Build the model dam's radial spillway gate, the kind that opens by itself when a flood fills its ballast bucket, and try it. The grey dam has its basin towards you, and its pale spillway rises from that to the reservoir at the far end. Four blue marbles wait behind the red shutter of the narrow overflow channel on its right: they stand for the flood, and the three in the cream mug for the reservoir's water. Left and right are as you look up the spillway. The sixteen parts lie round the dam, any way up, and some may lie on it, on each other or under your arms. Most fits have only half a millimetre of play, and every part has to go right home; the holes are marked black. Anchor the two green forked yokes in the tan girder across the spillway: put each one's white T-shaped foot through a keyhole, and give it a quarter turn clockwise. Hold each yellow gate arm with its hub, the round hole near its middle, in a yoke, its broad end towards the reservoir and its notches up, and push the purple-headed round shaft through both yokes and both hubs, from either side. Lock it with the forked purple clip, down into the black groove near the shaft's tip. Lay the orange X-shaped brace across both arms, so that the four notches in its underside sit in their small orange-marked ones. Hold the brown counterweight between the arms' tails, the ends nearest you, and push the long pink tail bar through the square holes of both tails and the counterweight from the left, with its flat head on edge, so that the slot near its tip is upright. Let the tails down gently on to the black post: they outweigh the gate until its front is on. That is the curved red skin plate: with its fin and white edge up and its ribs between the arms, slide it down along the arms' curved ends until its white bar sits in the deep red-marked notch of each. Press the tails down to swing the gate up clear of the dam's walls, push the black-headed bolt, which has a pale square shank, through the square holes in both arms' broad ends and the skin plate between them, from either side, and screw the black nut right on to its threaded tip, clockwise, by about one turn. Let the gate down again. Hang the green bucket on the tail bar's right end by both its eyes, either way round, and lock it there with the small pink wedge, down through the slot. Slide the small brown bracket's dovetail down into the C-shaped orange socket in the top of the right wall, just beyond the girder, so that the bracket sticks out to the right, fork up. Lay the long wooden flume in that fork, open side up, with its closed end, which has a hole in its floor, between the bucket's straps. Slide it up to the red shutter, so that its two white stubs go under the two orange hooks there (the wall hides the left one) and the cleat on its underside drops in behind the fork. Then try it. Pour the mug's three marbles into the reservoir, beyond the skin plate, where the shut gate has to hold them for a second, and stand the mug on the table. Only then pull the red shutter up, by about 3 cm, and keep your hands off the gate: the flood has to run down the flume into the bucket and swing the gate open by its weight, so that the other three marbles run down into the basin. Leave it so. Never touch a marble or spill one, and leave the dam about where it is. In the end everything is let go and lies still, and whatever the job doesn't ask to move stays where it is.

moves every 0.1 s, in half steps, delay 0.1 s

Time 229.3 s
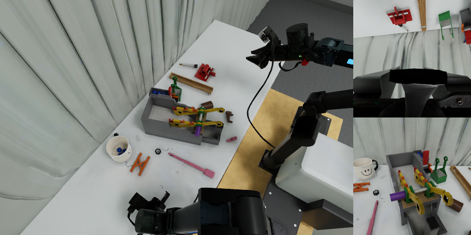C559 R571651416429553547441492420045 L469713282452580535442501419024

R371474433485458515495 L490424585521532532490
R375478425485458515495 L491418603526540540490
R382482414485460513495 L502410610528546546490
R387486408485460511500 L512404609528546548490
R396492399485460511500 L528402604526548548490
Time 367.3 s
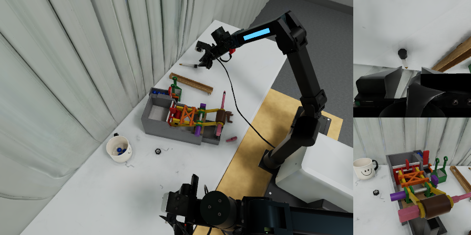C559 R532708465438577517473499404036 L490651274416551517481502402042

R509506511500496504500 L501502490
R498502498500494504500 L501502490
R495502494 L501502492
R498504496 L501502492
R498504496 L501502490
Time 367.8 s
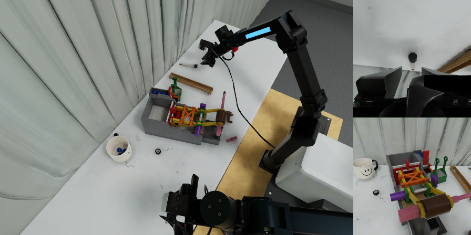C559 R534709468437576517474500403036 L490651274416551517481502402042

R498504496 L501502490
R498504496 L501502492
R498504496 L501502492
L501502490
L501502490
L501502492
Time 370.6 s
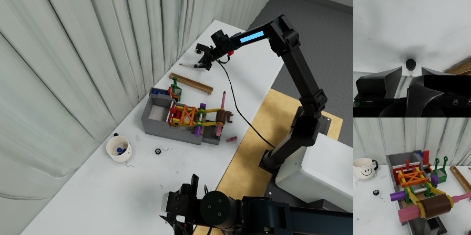C559 R530715468436575515477499403036 L490651274416551517481502402042

R488510505 L501502490
R488512505 L501502492
R492506505 L501502492
R492506503 L501502490
R490506505 L501502490
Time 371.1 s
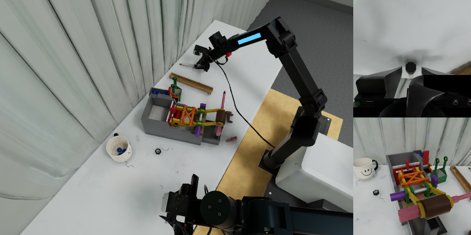C559 R528718469436575515477499403036 L490651274416551517481502402042

R494504503 L501502492
L501502492
R498498502500504498464 L501502490
R498498502500504498464 L501502490
R498498502500502498480 L501502492
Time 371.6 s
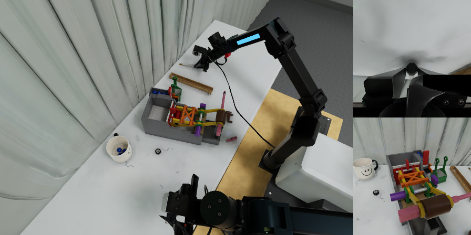C559 R527719469436575515476499403021 L490651274416551517481502402042

R498500500500502498482 L501502492
R498500500500502498482 L501502490
R500500500500502498482 L501502490
L503502492
L501502492
L501502490
L501502490
L501502492
L501502492
L501502490
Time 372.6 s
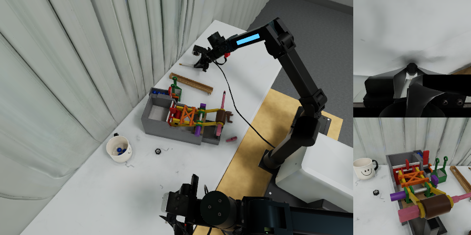C559 R527719469437576516476499403019 L490651274416551517481502402042

L501502490
L501502492
L501502492
L503502490
L501502490
L501502492
L501502492
L501502490
L501502490
L501502492
L501502492
L501502490
L501502490
L501502492
L501502492
L501502490
L501502490
L501502492
L501502492
L501502490
R500492500 L501500506501498494500
R500484500 L498498524505502489500
R496464498502496502490 L500498562516506474495
R490446497502492504490 L502498592520508460495
R474424482508476503490 L512504613522508450491
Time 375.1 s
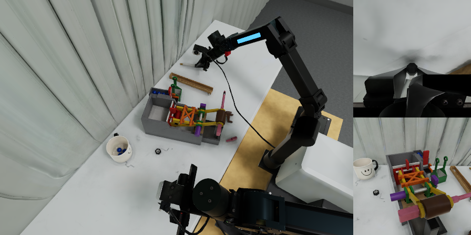C559 R528717469439578515475499403019 L490650281421556524476508403041

R461412465512460503490 L521510623519506446493
R450404440516442505490 L535518623511504445490
R445402423518430504490 L545520622505502443493
R450400410521422508490 L557526615497500446491
R457398402521420510490 L566528608493498448494
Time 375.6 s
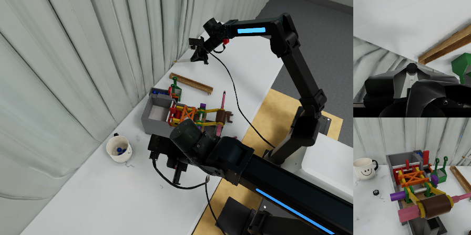C559 R519696459436577500511510401019 L496650318457580542475533409025

R467412403519422512490 L578532601486496453491
R471426398517422512490 L585536595482494457494
R476462394513422513490 L594540582476494462492
R480492391509422513490 L597542573473492464494
R486520389505422514490 L606544563469492471495
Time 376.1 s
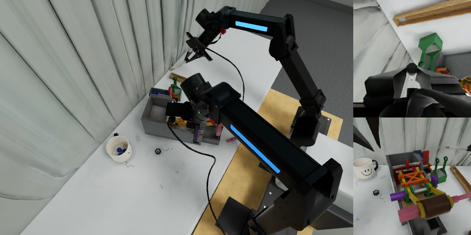C559 R512679437439574473564526427019 L517657347489593534484532407011

R488522389501422516490 L611546554466492475500
R491516396498430520490 L600548537466492481500
R495512402496436522490 L586552522468492485500
R497504428496454520490 L555548503475494492494
R497498450493468517490 L526544494482494498495
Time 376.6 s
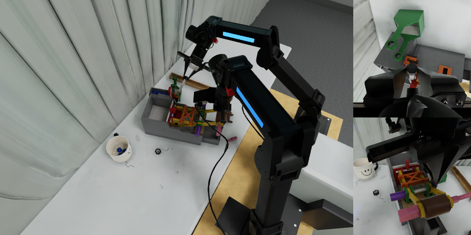C559 R510685414454570445589535470019 L543667362507599516489516402003

R498496474495484511490 L503532488488494503500
R499496484494492505490 L495528486490496503500
R497496490494496505490 L491518485492498505500
R497496492494498505490 L491512485492498505500
R497498492494498503490 L490510483490498505500
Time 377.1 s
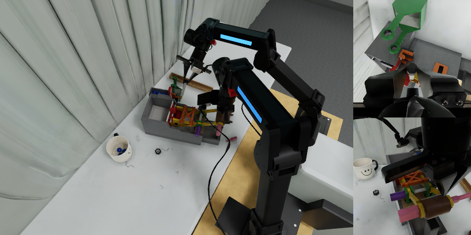C559 R510685411457568441590539480019 L546672363508599513491514401000

R495494492494498505490 L490508483492498505500
R497494492494498505490 L490508483492498505500
R497496492494500505490 L488508483492498505500
R497494492494500505490 L488506483492498505500
R493488495494500505490 L490506483490498505500
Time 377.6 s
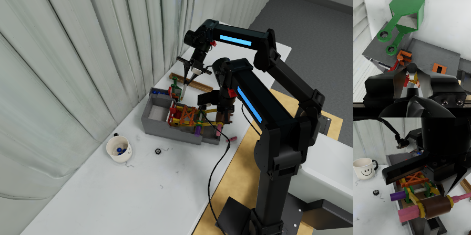C559 R510686410458568441590538480019 L546672363508599513491514401000

R493488495494500505490 L488506483490498505500
R495492492494500505490 L488506483492498505500
R497496492492500503490 L488508483492498505500
R495492494494500505490 L488508483490498505500
R495490492494500505490 L490508483490498505500
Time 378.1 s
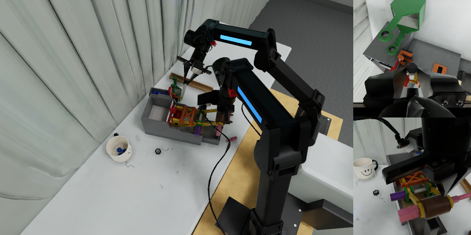C559 R510686411457568441590539480019 L546672363508599513491514401000

R497492492494500503490 L488506483492498505500
R495488494494500505490 L488506483492498505500
R495488494494500505490 L488508483490498505500
R495488494494500505490 L490508481490498505500
R495488494494500505490 L488506483492498505500
R495488494494500505490 L488506483492498505500
R495490494 L488508483490498505500
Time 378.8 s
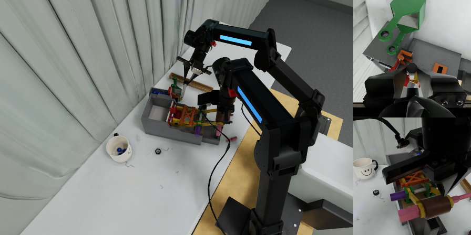C559 R510686410457567440590539479019 L546672363508599513492514401000

R498492496 L490508483490498505500
R500496498 L488508483492498505500
L488508483492498505500
L488508483490498505500
L488506483490498505500
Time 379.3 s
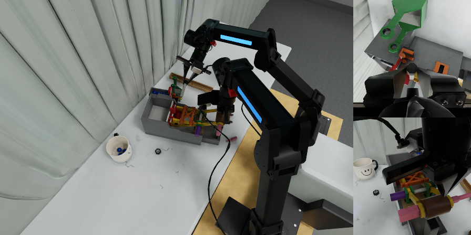C559 R509685410456566439589540479019 L546672363508599513492514401000

L488506483492498505500
L486510477488498505500
L482512474486498505500
L482512474486498505500
L482510476489498507500
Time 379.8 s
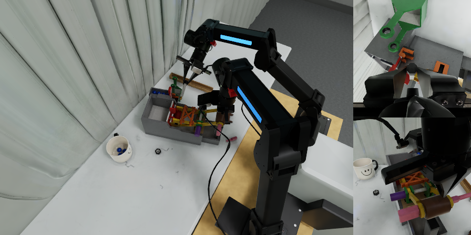C559 R509684410456566439589540479019 L546672362508599512492512401000

L486508479491498507500
L488508483490498505500
L491504487494500505500
L495502492496500504500
L493502491
L493504487494500503500
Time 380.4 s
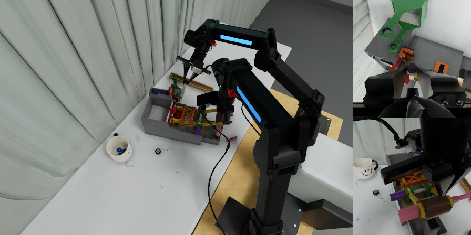C559 R509684410456566439589540479019 L545673362508599512492512401000

L493504485494498503500
L491504485494498503500
L490504483492498505500
L490504483492498505500
L490504483492498505500
L490504483492498505500
L490504483492498505500
L488504483492498505500
L490504483492498505500
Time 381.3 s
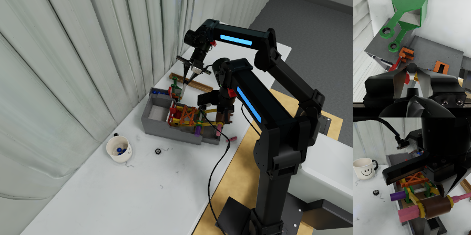C559 R509684410456566439589540479019 L546673363508599512492513401000

L491504485494500503500
L491504487494500503500
L493504487494500503500
L493502487494500503500
L493504487494500503500
L493502489494500503500
L493502489494500503500
L493502489494500503500
L493504489494500505500
L493504489
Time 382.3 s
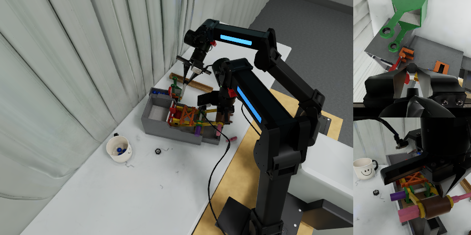C559 R509684410456566439589540479019 L545673362508599511492512401000

L491504489
L491504489
L491504491
L491504489
L493504491
L493504493
L491504489
L489506487494498501500
L491506487494498501500
L493506487494498503500
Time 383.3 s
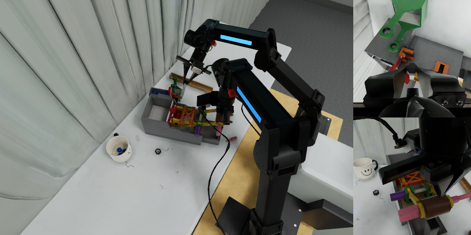C559 R509684410456566439589540479019 L545673361507599510492511401000

L497504490
L495504492
L497502494498500502500
L500500498
hold
L498500496
L496500496
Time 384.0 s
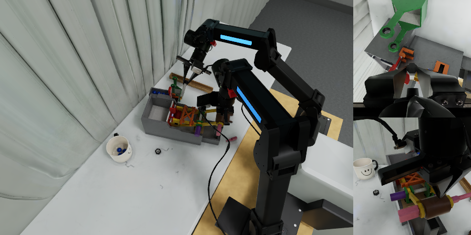C559 R509684410456566439589540479019 L545673361507599510492510401000

L496500496
L496500496
L498502496
hold
hold
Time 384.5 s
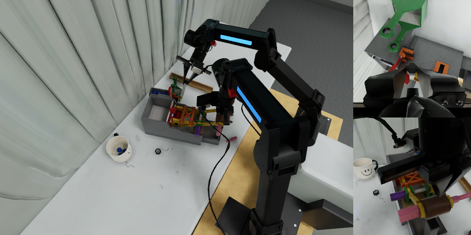C559 R509684410456566439589540479019 L544673361506599510492510401000

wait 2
L498506498
L498512498
L500516498
L502518500500500498500
L502516500
L504514502
L504516500
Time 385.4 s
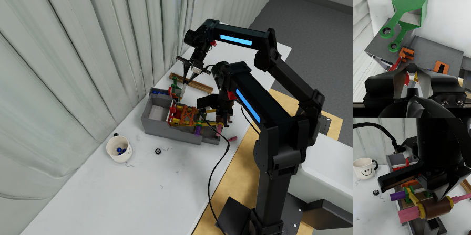C559 R509684410456566439589540479019 L545676360506599509492509401000

L504516500
L504516500
L504514502
L504514502
L504514500
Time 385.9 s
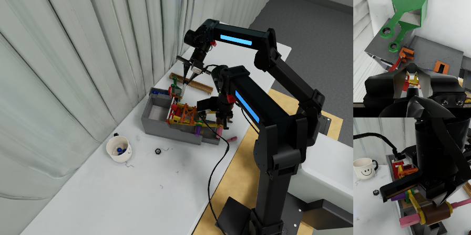C559 R509684410456566439589540479019 L545680360507599509493509401000

L502516500
L502516500
L502514502
L502514502
L502510502
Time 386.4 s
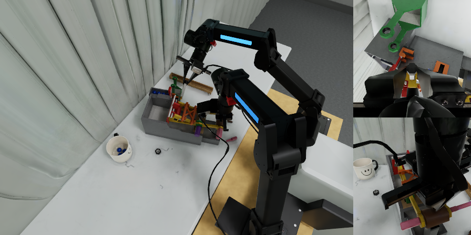C559 R509684410456566439589540479019 L545682360507599509493510401000

L502506500
L502504500
L502506500
L502504500
L502504500
L502506500
L502504500
L502504500
L502506500
L502506500
L502504500
L502504500
L502506500
L502506500
L502504498
L502504500
L502506500
L502504500
L502504500
L502504500
L502504500
L502504500
L502504500
L502504500
L502504500
L502506500
L502506500
L502504500
L502504498
L502514498
L502516500
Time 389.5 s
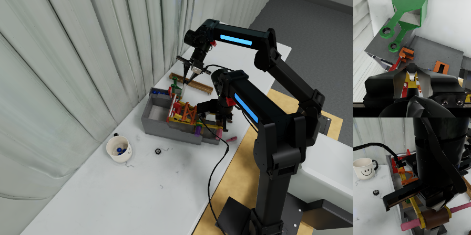C559 R509684410456566439589540479019 L545683360506599509493510401000

L502512500
L502510500
L502510500
L502510500
L502510500
L502510500
L502510500
L502510500
L502508500
L502508500
L502508500
L502508500
L502508500
L502508500
L502508500
L502508500
L502508500
L502508500
R498500496 L502508500
R497500494 L502508500
R497500488 L502508500
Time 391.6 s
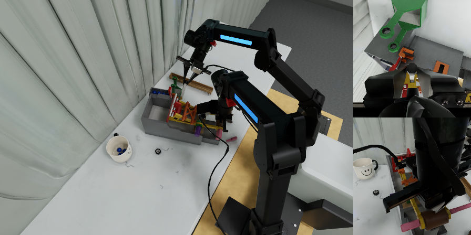C559 R509685410456566439589540478019 L545684360506599510493510401000

R495500484 L502508500
R495500486 L502508500
R495500486 L502508500
R495500490 L502508500
R495498492 L502508500
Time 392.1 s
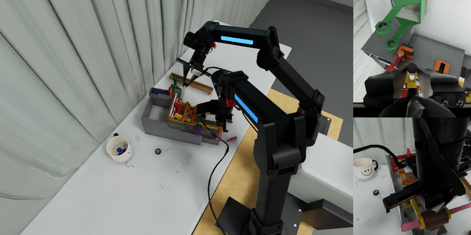C559 R509685407456566439589539478019 L545684360506599510493510401000

R497500492 L502508500
R497500492 L502508500
R495500492 L502508500
R497500492 L502508500
R497500492 L502508500
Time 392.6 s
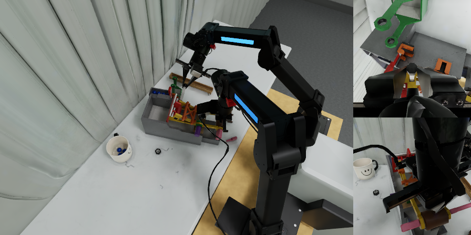C559 R509685405456566439589540478019 L545684360506599510493510401000

R497500494 L502508500
R497500494 L502510500
R497500494 L502510500
R495500492 L502510500
R495500492 L502510500
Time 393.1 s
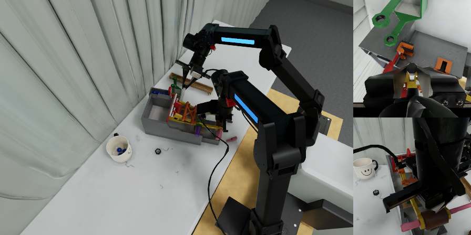C559 R508685403456566439589540478019 L545684360506599510493510401000

R497500494 L502510500
R497500494 L502508500
R497502494 L502508500
R497502494 L502508500
R497500494 L502508500
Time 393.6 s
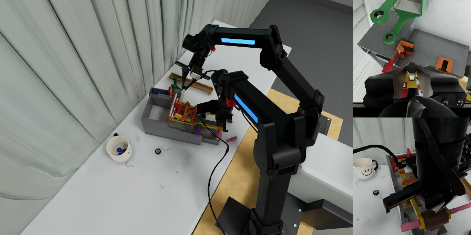C559 R508685402456565439589540478019 L545684360506599510493510401000

R497500494 L502508500
R495500490 L502508500
R495502490 L502508500
R497502490 L502508500
R497502490 L502508500
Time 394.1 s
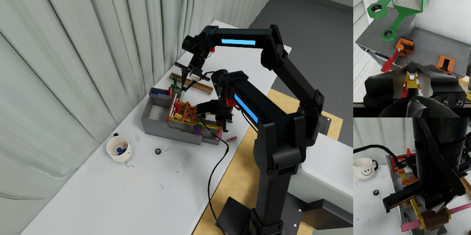C559 R507685400456565438589540478019 L545684360506599510493510401000

R495502490 L502508500
R495502490 L502508500
R497502490 L502508500
R497500490 L502508500
R497502488 L502508500
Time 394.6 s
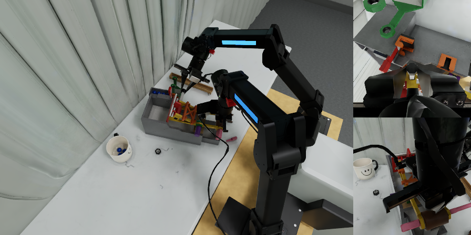C559 R507685397456565439589540478019 L545684360506599510493510401000

R497502484 L502510500
R495502484 L502510500
R495502484 L502510500
R497502484 L502510500
R497502484 L502510500
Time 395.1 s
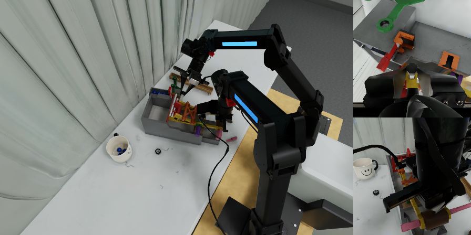C559 R506685394456565439589540478019 L545684360506599510493510401000

R497502484 L502510500
R497502484 L502510500
R495502484 L502510500
R494502482 L502510500
R496502482 L502510500
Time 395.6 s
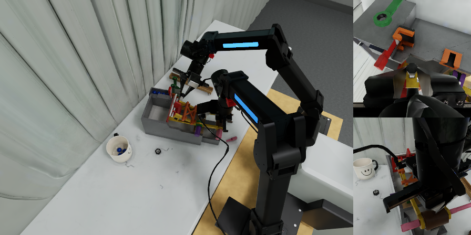C559 R505685391456565439589540478019 L545684360507599510493510401000

R497502484 L502510498
R497502484 L502510498
R497502484 L502510500
R497502484 L502510500
R497502486 L502510498
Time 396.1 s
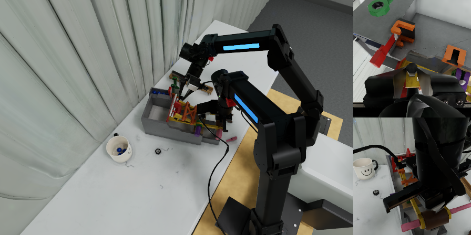C559 R504685387455566439589540478019 L545684360506599510493510401000

R497502486 L502510498
R497502484 L502510500
R497502484 L502510500
R497502486 L502510498
R497502486 L502510498
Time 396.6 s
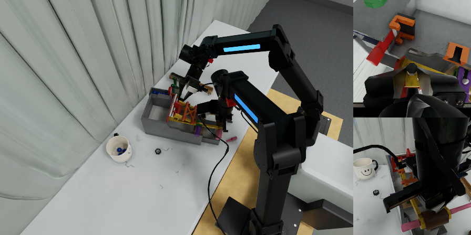C559 R504685385455566439589540478019 L545684360506599510493510401000

R497502484 L502510498
R497502486 L502510498
R497502488 L502510498
R499502492 L502510498
R500502496 L502510498
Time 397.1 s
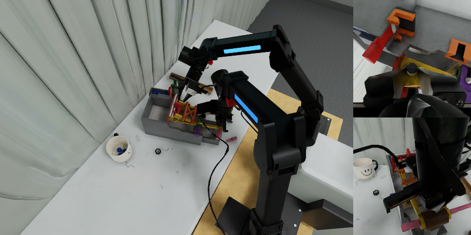C559 R503685382455566439589540478019 L545684360507599510493510401000

L502510498
L502510498
R500502496 L502510498
R500502496 L502510498
L502510498
L502510498
L502502498
L502496498
L500478498
L500462498
L476454500498490500514
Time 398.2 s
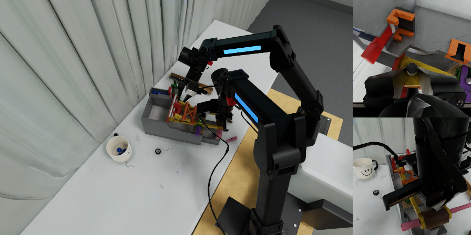C559 R503685382456567440589540478020 L545682360507599509493510401000

L452452500498480500507
L409460498498464500510
L383470493498452502507
L366476480498444502515
L363478474498442502511
